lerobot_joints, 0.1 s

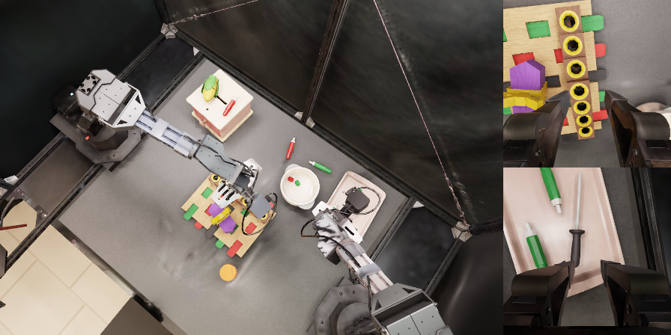R joints -29 -1 46 -31 56 90, 199 -297 59, 32 -31 -90, -19 -95 26, 26. L joints 9 25 -10 6 76 16, 99 13 112, 9 2 -100, 99 -13 8, 39. Camera -63 -174 1107, 22 18 -96, 61 -79 -1
{"right_j1.pos": -28.7, "right_j2.pos": -0.6, "right_j3.pos": 45.6, "right_j4.pos": -31.3, "right_j5.pos": 56.1, "right_j6.pos": 90.0, "right_grip.pos": 42, "left_j1.pos": 9.1, "left_j2.pos": 25.0, "left_j3.pos": -10.2, "left_j4.pos": 6.4, "left_j5.pos": 76.1, "left_j6.pos": 15.8, "left_grip.pos": 61}

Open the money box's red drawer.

{"right_j1.pos": -40.1, "right_j2.pos": 5.0, "right_j3.pos": 34.2, "right_j4.pos": -12.7, "right_j5.pos": 61.3, "right_j6.pos": 61.6, "right_grip.pos": 37, "left_j1.pos": 7.2, "left_j2.pos": 15.0, "left_j3.pos": 3.3, "left_j4.pos": 18.4, "left_j5.pos": 74.3, "left_j6.pos": 27.0, "left_grip.pos": 60}
